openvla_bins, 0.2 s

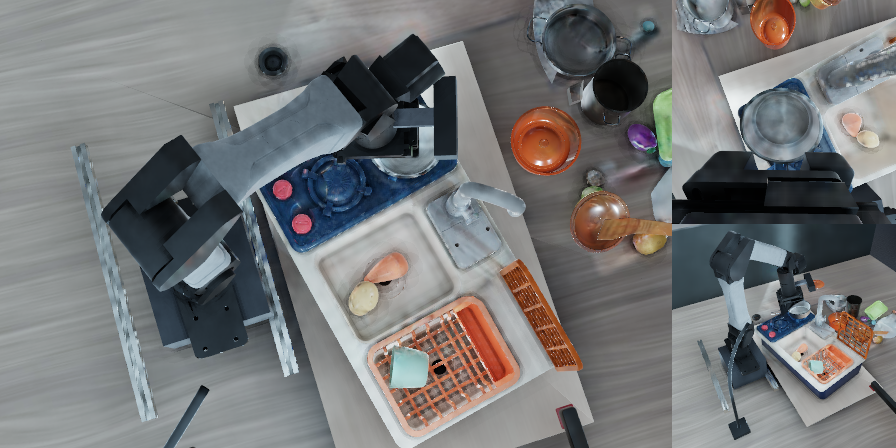R 15 -103 1410, 17 13 98, 0 99 -13, 18. Camera 1525, 0 -14 -99

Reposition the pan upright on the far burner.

128 125 123 129 126 136 53
